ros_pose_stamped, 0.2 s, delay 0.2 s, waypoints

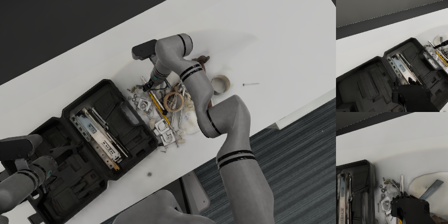R 418 -207 19, 5 31 -95, 8 -95 -31, 8. L 342 131 136, 26 -11 -96, -38 -93 1, 44. Camera 246 -192 706, 6 -5 -100, -49 -87 1
right_pose: {position: {x: 0.4179, y: -0.2073, z: 0.0186}, orientation: {x: -0.986, y: -0.035, z: -0.029, w: 0.158}}
right_gripper: {position: 0.0079}
left_pose: {position: {x: 0.3420, y: 0.1313, z: 0.1360}, orientation: {x: 0.971, y: -0.190, z: 0.141, w: 0.030}}
left_gripper: {position: 0.0439}

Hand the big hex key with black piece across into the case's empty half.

right_pose: {position: {x: 0.4155, y: -0.1924, z: 0.0460}, orientation: {x: -0.987, y: -0.032, z: -0.024, w: 0.157}}
right_gripper: {position: 0.0000}
left_pose: {position: {x: 0.3420, y: 0.1312, z: 0.1360}, orientation: {x: 0.971, y: -0.188, z: 0.145, w: 0.028}}
left_gripper: {position: 0.0432}
